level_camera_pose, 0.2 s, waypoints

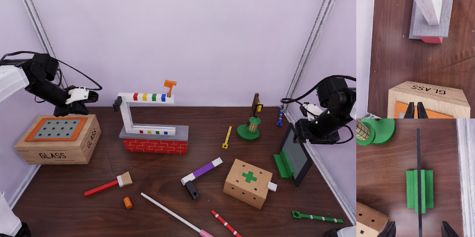R 413 494 476, 3 93 38, 100 0 -8, 53. L -347 448 586, 41 84 35, 5 37 -93, 6. Camera 663, -1 64 77, 100 1 0
R603623369503593538600500492053 L413612396541584535505537407006

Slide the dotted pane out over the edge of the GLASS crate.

R604621371503591541600501492054 L405617400536588530505530405005
